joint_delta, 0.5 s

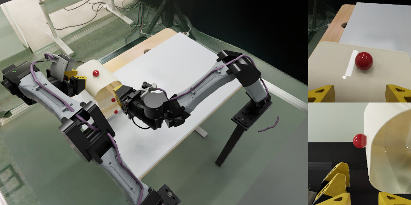R joints 70 127 89 39 63 88, 334 161 221, 99 11 0, 1 -3 -100, 23. L joints 9 126 128 -86 69 85, 452 229 262, 19 -91 -36, -98 -20 -1, 43. Camera -109 401 816, 44 -41 -80, -68 -73 0

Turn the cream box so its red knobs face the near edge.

done
